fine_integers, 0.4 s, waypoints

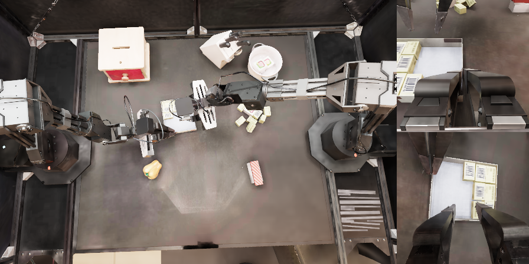R 112 40 61, 2 57 -82, 95 24 19, 27. L 53 95 28, 10 -90 -42, -99 -11 1, 1. Camera -146 15 917, 22 -1 -98, -4 -100 0
11194,3982,6070,-16124,-21872,-7035,2652,5348,9528,2754,16286,-14430,10243,67

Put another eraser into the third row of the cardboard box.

9857,-12627,6120,-12803,-24247,-4228,2538,5336,9528,2752,16285,-14436,10256,0
